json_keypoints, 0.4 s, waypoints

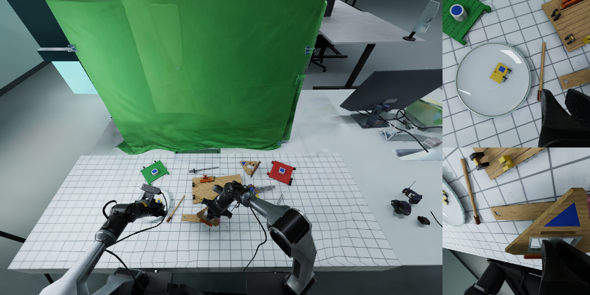R 243 26 76, -14 47 -87, -30 -86 -41, 9. L 257 242 140, 46 -16 -87, -32 -95 1, 23. Camera -58 -43 899, 65 2 -76, 2 -100 -1
{"right": {"points": [260.4, -29.7, 180.7, 247.6, 39.1, 82.1, 238.7, 13.9, 70.1]}, "left": {"points": [201.7, 261.9, 244.5, 249.9, 221.9, 139.9, 263.5, 262.5, 139.4]}}

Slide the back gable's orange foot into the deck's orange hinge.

{"right": {"points": [291.0, 29.8, 204.9, 309.9, 118.1, 125.3, 310.5, 103.4, 111.7]}, "left": {"points": [201.7, 261.8, 244.6, 249.8, 221.6, 139.9, 263.6, 262.7, 139.5]}}
